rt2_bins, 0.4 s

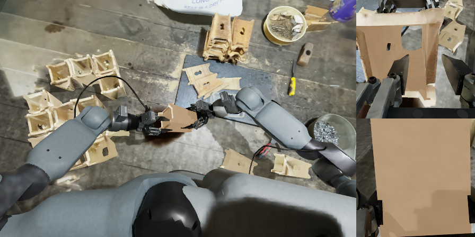R 262 225 229, -37 80 -47, 93 30 -22, 71. L 221 272 271, 22 -83 -52, -91 -36 19, 43. Camera 86 226 1069, 21 2 -98, 21 -98 3

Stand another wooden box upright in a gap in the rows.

0 128 128 128 128 128 128 180 130 120 124 126 127 127 255
